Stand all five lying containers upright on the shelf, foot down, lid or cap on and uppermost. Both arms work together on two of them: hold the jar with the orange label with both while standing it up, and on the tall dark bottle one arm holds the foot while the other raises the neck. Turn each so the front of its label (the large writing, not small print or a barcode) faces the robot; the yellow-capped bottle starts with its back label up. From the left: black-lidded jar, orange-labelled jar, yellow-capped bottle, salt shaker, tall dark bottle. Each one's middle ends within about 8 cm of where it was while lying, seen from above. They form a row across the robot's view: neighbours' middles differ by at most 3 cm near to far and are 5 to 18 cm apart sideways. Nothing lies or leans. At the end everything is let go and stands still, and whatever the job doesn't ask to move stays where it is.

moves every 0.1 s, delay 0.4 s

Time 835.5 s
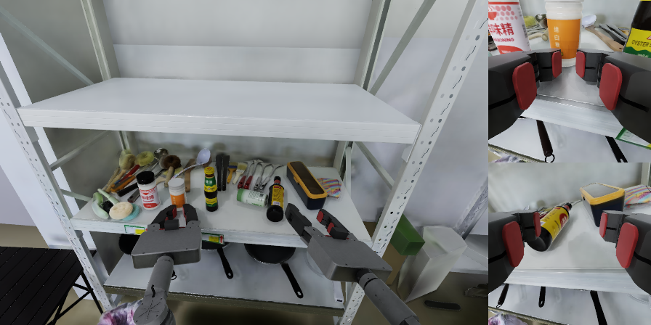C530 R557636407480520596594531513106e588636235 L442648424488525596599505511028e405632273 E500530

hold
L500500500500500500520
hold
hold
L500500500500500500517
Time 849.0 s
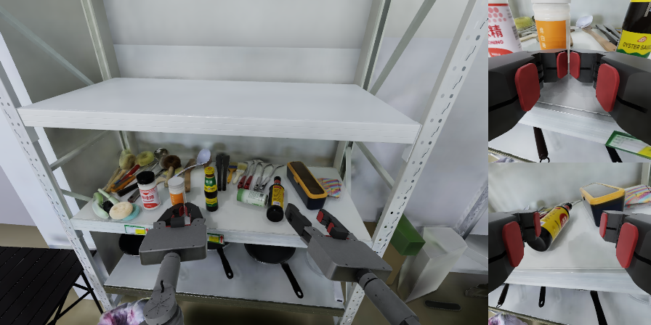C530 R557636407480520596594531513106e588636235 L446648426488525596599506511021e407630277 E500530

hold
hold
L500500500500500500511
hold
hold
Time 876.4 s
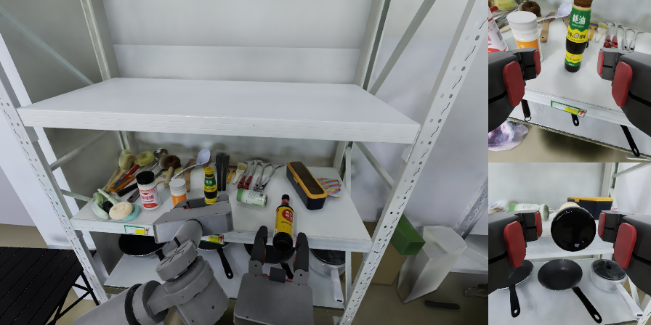C530 R535648385523504597597501477106e576623275 L472631407494548588599494510106e427619290 E500530

L530499513503508489500e481504502
L533498511503508487500e478505502
L536496508503509486500e475504502
L538495505503511485500e472504501
L538493501502512483500e469504500
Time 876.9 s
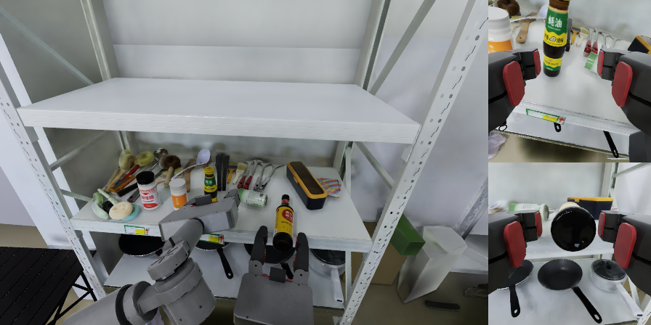C530 R535648385523504597597501477106e576623275 L482630412509543590598481499106e421621290 E500530

L538491495500512482500e469503500
L538488489499513481500e469501500
L536486484498513480500e467500499
L532482479498513480500e466498499
L529480474497514481500e466497498
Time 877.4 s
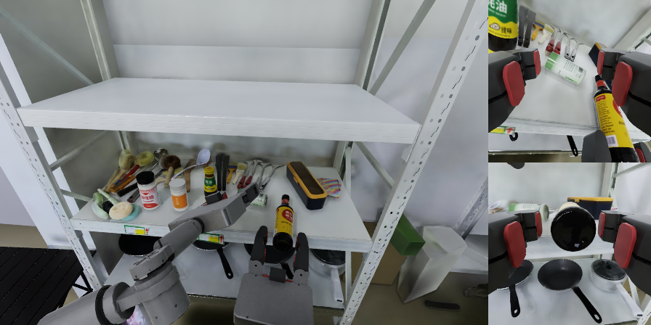C530 R535648385523504597597501477106e576623275 L502626415536533587587454481106e407622291 E500530

L525477469495515481500e467496497
L520474465494515480500e468495497
L515471463494514481500e468493496
L510470461493514482500e470492497
L506469460493513483500e472491496
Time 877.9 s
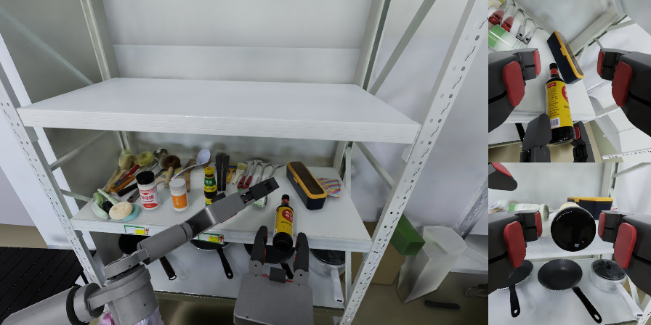C530 R535648385523504597597501477106e576623275 L519617404566518573558427466106e390622291 E500530

L502468461493513484500e474491496
L499468461494513486500e476491496
L496469464493512487500e478491496
L493471467494510488500e481492496
L492474470495509490500e483493495
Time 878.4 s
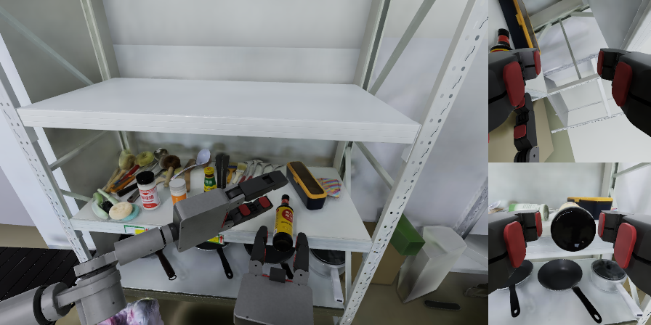C530 R535648385523504597597501477106e576623275 L525601384585500553521408466106e374618289 E500530

L492477474494508491500e485492497
L493482481496507494500e489493498
L495487486497505496500e493496498
L497492491499503498500e496498499
L498498497e498499499
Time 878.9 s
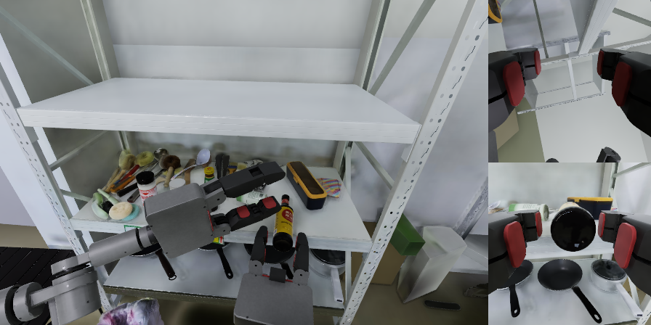C530 R535648385523504597597501477106e576623275 L522586366592486537495403475106e364614287 E500530

hold
hold
hold
hold
R501496504502500500500e501500500
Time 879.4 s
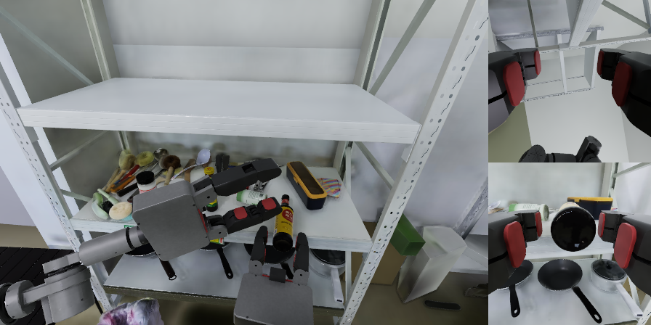C530 R535648385523504597597501477106e576623275 L521581360593482531488403479106e361612286 E500530

R506484512505500501500e505501501
R512470522510500502500e510503502
R518458528514500501500e513504502
R521452530515499499500e516504503
R521451528515499497500e518504503
R521456523515499495500e516504502
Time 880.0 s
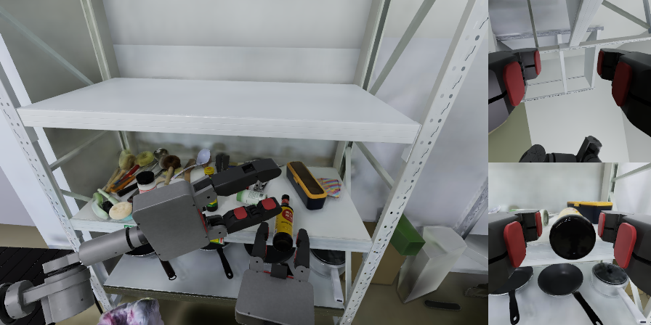C530 R537643388523499597597503477106e577624275 L521581360593482531488403479106e361612286 E500530

R517464518512498494500e515504501
R512474512509498495500e513503500
R507485507505499496500e506501500
R502495503e501500500
hold
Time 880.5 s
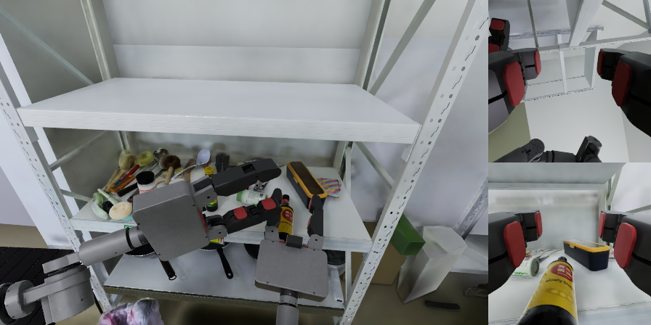C530 R548620402521473594598505480106e585626277 L521581360593482531488403479106e361612286 E500530

hold
hold
hold
R499500501e498499500
R497500504500499501500e498499500
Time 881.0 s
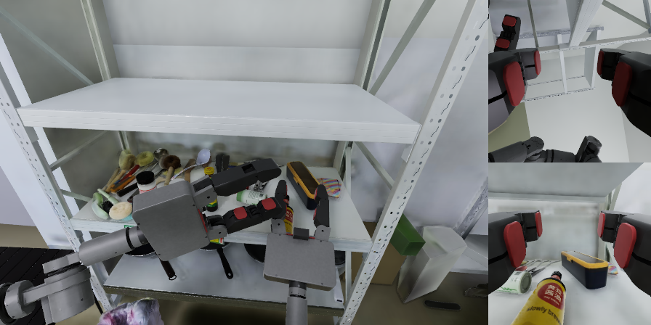C530 R551614405519466592598502481106e589627277 L521581360593482531488403479106e361612286 E500530

R494500508499498501500e500499501
R489501513498496500500e502499503
R486500517498495500500e503499504
R482499520498494500500e502498504
R481499523497493500500e504498505
R478498525496492500500e506498505
R476497526496491499500e505497506
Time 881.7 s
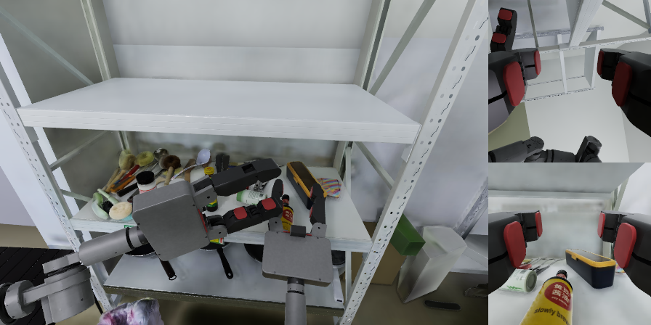C530 R547615409515468594599502485106e589626277 L521581360593482531488403479106e361612286 E500530

R475496526497491499500e505497506
R473495526497490499500e504496507
R472494525496489499500e506497507
R471493524496489498500e507497507
R473493522496489497500e506496507
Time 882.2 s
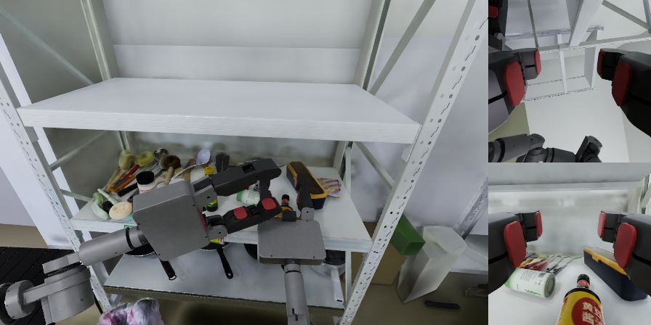C530 R536614421502474597600501499106e592625280 L520581361593482531488403479106e361612286 E500530

R473492520496489497500e507496507
R475492518497489496500e507496507
R477493515497488495500e508497507
R479495512496488495500e508497506
R483497510496489495500e507497506
